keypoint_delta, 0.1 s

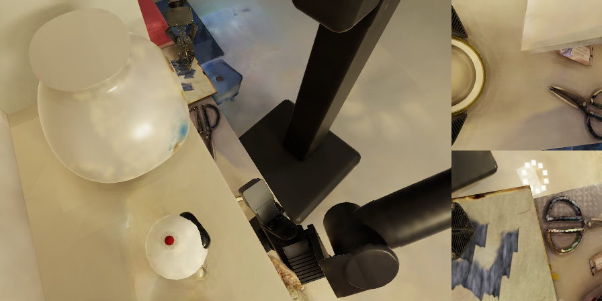R -136 687 669, 14 76 -63, -98 0 -21, 0. L 20 706 199, -37 77 52, 81 0 59, 79. Camera 719, -2 89 46, 100 3 0

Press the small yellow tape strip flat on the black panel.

R501500500499500501499500501 L500500500488500492511500508
